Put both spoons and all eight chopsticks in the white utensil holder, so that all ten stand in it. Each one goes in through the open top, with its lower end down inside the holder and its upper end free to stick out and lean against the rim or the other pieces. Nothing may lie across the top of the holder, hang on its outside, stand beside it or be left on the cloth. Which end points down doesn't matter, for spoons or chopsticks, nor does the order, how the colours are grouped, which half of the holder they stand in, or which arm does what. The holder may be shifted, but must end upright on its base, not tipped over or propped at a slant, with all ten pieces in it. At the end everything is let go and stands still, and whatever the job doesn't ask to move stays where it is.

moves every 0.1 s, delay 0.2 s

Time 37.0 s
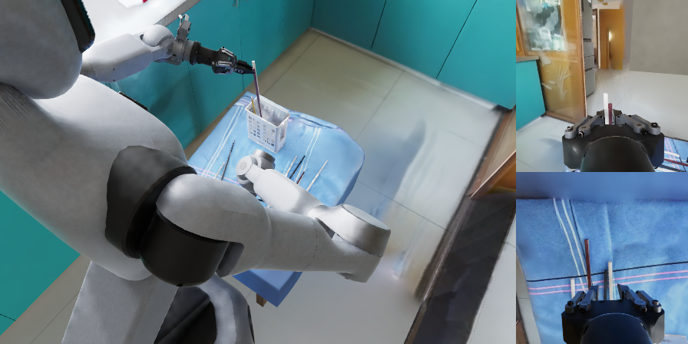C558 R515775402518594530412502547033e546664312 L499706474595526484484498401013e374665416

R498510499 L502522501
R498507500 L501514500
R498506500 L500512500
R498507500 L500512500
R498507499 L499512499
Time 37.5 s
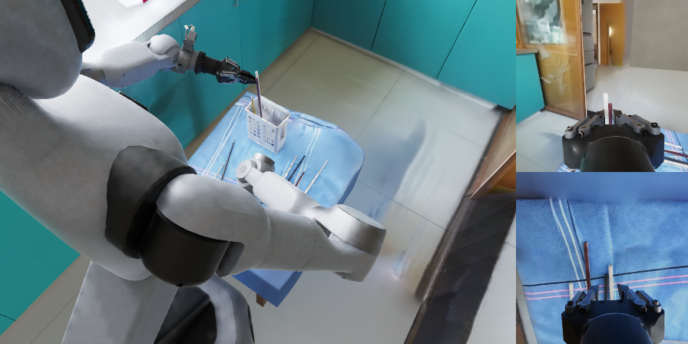C558 R515779402518594530412502547033e545666313 L501715474595528484484498401013e379667416

R498506499 L499510499
R498506499 L500509500
R497506499 L500509499
R498505499 L500506500
R497506500 L499507500
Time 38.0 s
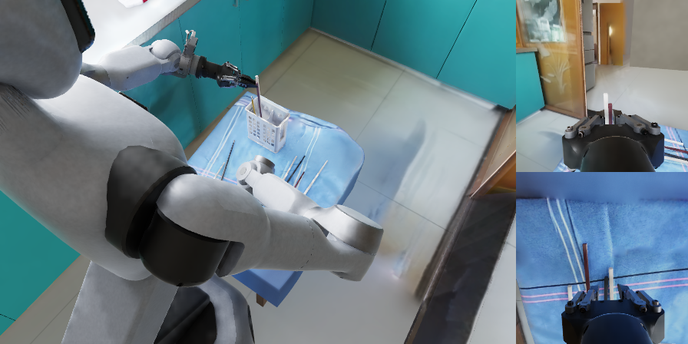C558 R515781402518594530412502547033e544667313 L501720474595528484485498401013e382668416

R498508500 L500508499
R498506499 L500507499
R498503499 L500503499
R498501500
R498501500
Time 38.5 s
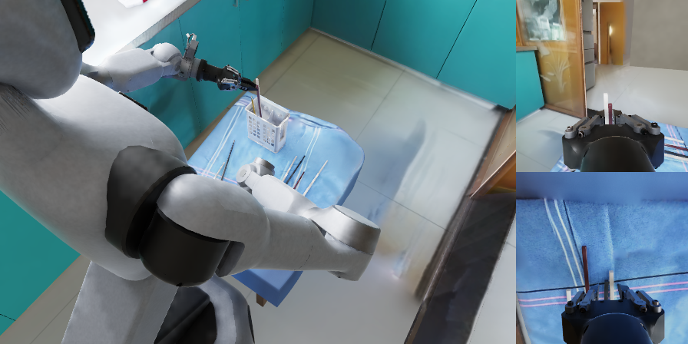C558 R515784402518594530412502547033e543667314 L501723474595528484485497401013e384669416

R498501500
R498501500
R498501500
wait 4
R500500500500501500466 L499500501500500501514
R500500500500501500466 L499500501500500501514
R500500499500500500477 L496492501501501501511
R501499500500500500489 L493485501503502502500
R501490500500501501488 L484485492506505504500
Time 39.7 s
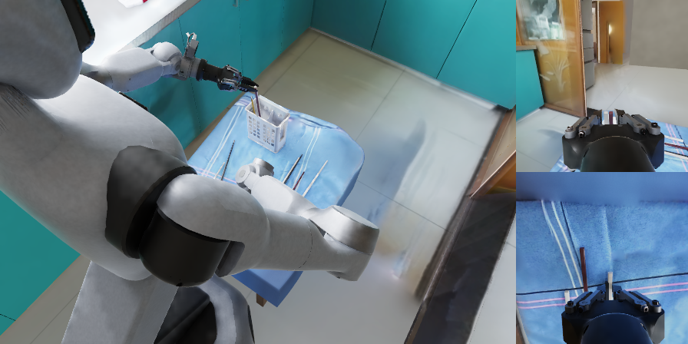C558 R514784402517594530412501547012e543667313 L501722474594529484484498401024e382668416

R502481501501502502488 L477490482508508505500
R504470505502504504490 L478497476509509505500
R505463507503505505490 L482501476508509505500
R505463508504505505490 L486502478507508505500
R504464508505507508490 L485503477508508506500
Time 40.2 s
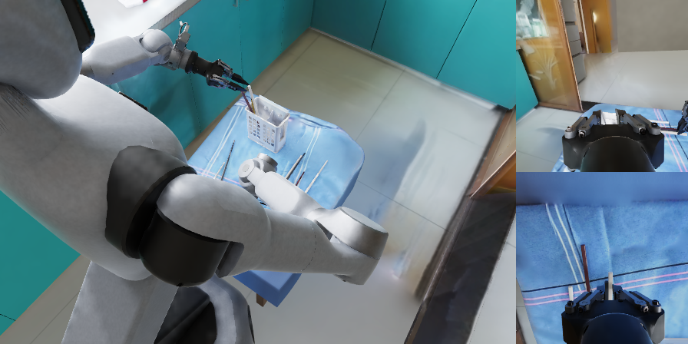C558 R514776401514594530414497551013e546665311 L492717468590538478473508404025e371664416

R503463508506510511490 L483505474509509506500
R505471508506508508490 L487504479507507504500
R503471508506507509490 L487506478507508505500
R501467507507509512490 L483508473510510506500
R505462509508511513490 L481509469511512507500
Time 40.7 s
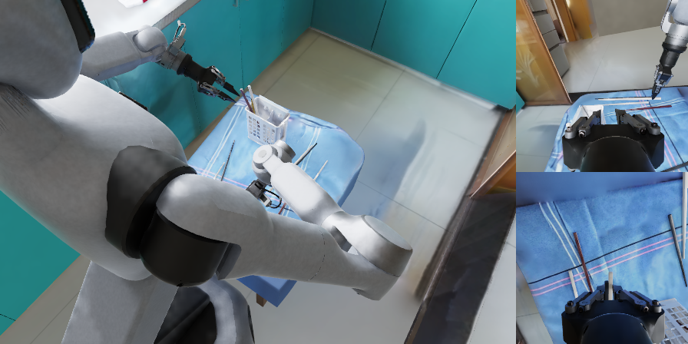C558 R516761404505593536424480561013e552659302 L485719457582550472459518411025e362660415

R501463509508510514490 L480510467511512507500
R501462510509510514490 L482510467511512507500
R502462509509510513490 L482512467510512507500
R502463509508508514490 L483512467510512506500
R500463509508507514490 L482513468510512506500
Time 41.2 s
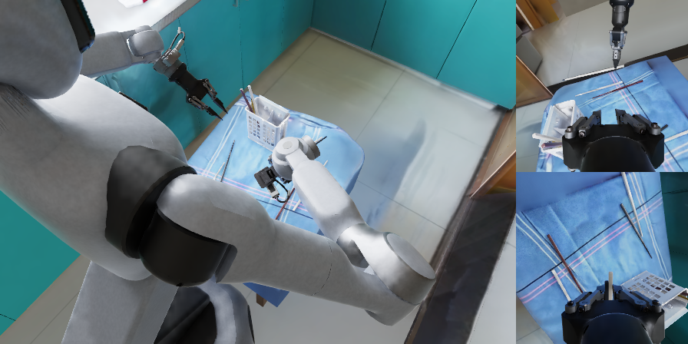C558 R516743409490587549444455569013e556654291 L475725443569566469439528426025e353655414

R502463510508508514490e500495479 L483514468511512506500
R499464510508507515490e498497481 L484514468511512506500
R499464510507506515490 L484515467510512506500
R500464509507506514490 L484515468510512506500
R498463511507506515490 L484516469510512506500
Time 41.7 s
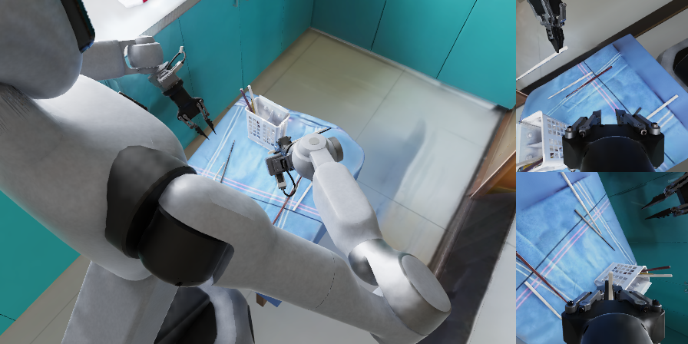C558 R515725414475574562469433568013e557650281 L466732428554579470422533447025e347651413

R497464510507505516490 L485516469510512506500
R497464511507504516490 L486518469510512506500
R498466510506504516490 L486518468510513506500
R497466512505504516490 L486519468510513506500
R497467512505504516490 L488519469510512505500
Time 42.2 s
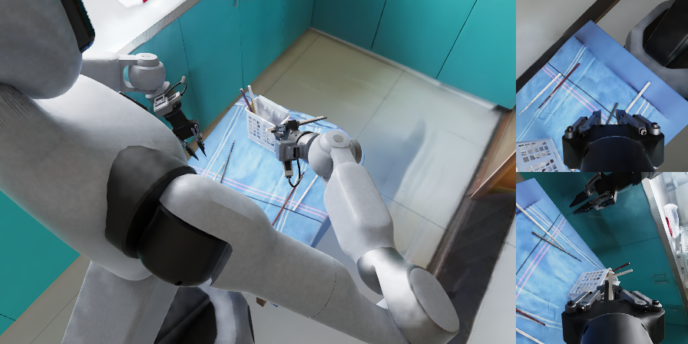C558 R513706419462557573497420561013e557648276 L458741415538590477409531472025e345651411

R495467512505503517490 L488519470509512505500
R494470511504503517490 L489518472509512505500
R494472512504503517490 L491517475510512505500
R493474512503502518490e493514504 L492517475510513505500
R493478511502502518490e492515504 L493516477510513505500
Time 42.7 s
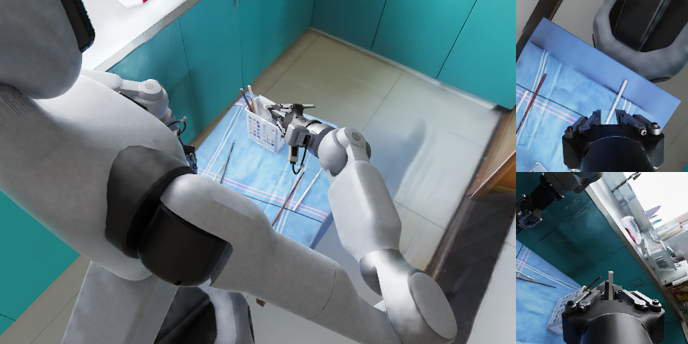C558 R509690425452538579526420554013e556649276 L452751403525596489403525499025e346654410

R494481510502502517490 L494514480509512505500
R497489506502502511490 L497508486505507503500
R498491506501502511490 L498508490506506502500
R496489506501501513490 L497509493508508503500
R496490505501501511490 L497508487505508503500
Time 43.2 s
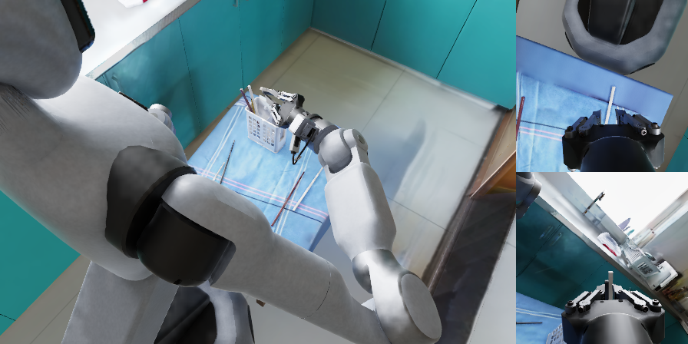C558 R506681429447522582547427550013e553654278 L449757395516599499403516519025e351659409

R498493504500501510490 L499506491505507503500
R498493505500502511490 L499506494507507503500
R497494505500502511490 L500506493506507502500
R498496503501501508490 L499505495504505502500
R499496503501501508490 L499505496504505502500
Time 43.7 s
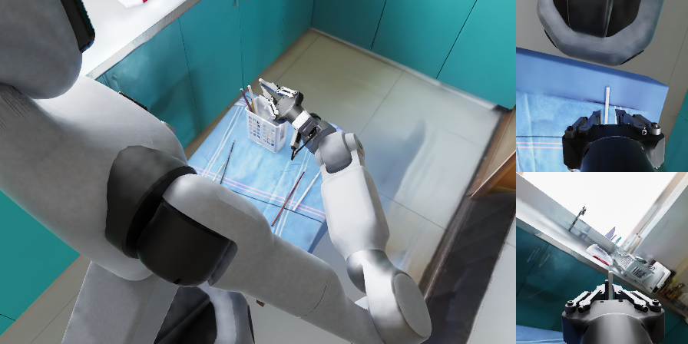C558 R504676432445509583564440549013e551658279 L448761392512599512407507535025e355664408

R499495504500501510490 L500506497506505502500
R498496503500501507490 L499505496504504502500e510502504
R500499502 L499503497e506499506
R500499501
hold
